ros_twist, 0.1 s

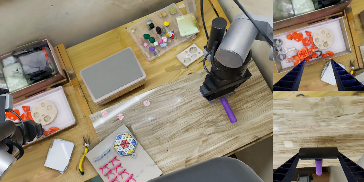R 281 -303 66, -20 -1 -98, 6 -100 0, 90. L 367 303 112, 34 -5 -94, -17 -99 -1, 64. Camera 181 19 957, 21 -7 -97, -32 -95 0

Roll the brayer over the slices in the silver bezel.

right_twist: {linear: {x: -0.049, y: 0.231, z: 0.005}, angular: {x: -0.05, y: 0.07, z: -0.11}}
right_gripper: {position: 0.076}
left_twist: {linear: {x: 0.000, y: 0.000, z: 0.000}, angular: {x: 0.00, y: 0.00, z: 0.00}}
left_gripper: {position: 0.064}
